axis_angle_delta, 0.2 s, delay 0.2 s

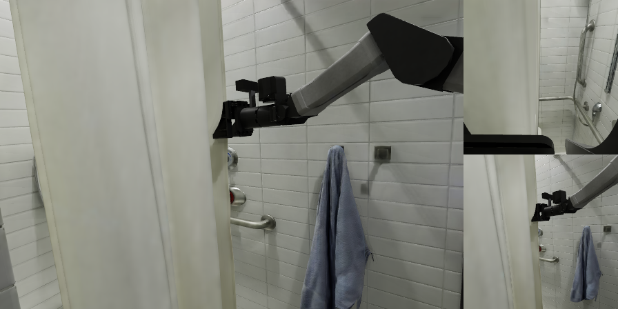R 725 167 134, 89 45 -3, 45 -89 -1, 60. Camera 80 443 163, 90 -42 -13, -43 -90 -6

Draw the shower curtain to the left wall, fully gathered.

position: 0.0 0.0 0.4; rotation: 0.33 -0.94 0.02 0.4; gripper: 5.5
